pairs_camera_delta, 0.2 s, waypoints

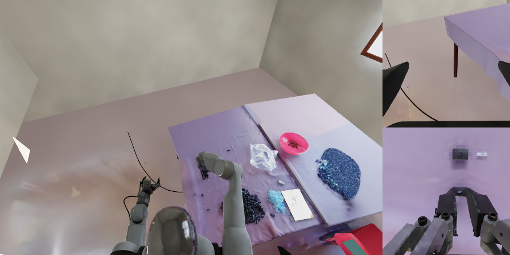R 101 415 1427, 3 69 73, 41 66 -63, 15. L -283 360 1282, 9 -50 86, 100 7 -7, 98. Camera 1348, -2 -68 -73

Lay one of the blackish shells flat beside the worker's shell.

R: position x=-1 y=+5 z=+8 rotation rx=+0.3 ry=+0.6 rz=+1.7 grip=-15
